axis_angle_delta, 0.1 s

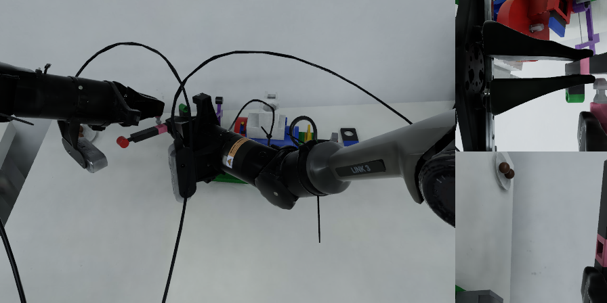R 447 127 136, 66 73 -16, 26 -3 96, 10. L 446 156 178, 47 -69 -55, 74 65 -18, 11. Camera -12 20 547, 69 4 -72, 0 -100 -5

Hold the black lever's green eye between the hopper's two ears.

right rotation: 0.70 0.70 -0.16 0.1; gripper: 0.0
left position: -0.2 -0.1 -0.4; rotation: -0.10 0.99 -0.10 0.7; gripper: 0.0
